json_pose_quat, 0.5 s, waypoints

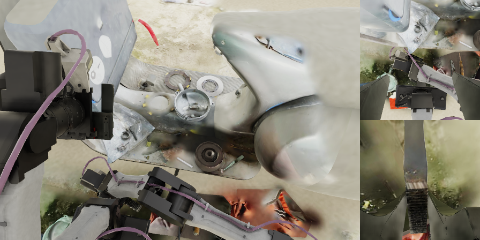R 145 274 -209, 22 18 -96, 92 -37 14, 28. L 144 245 349, 71 7 -70, 10 -100 0, 87. Camera -116 6 811, 54 10 -84, 18 -98 0
{"right": {"position": [0.145, 0.274, -0.209], "rotation": [0.012, -0.815, -0.561, -0.143], "gripper": 0.028}, "left": {"position": [0.144, 0.245, 0.349], "rotation": [0.018, -0.922, -0.046, -0.384], "gripper": 0.087}}

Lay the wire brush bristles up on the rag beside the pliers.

{"right": {"position": [0.151, 0.267, -0.144], "rotation": [-0.017, -0.751, -0.648, -0.129], "gripper": 0.000}, "left": {"position": [0.145, 0.245, 0.350], "rotation": [0.018, -0.922, -0.045, -0.384]}}
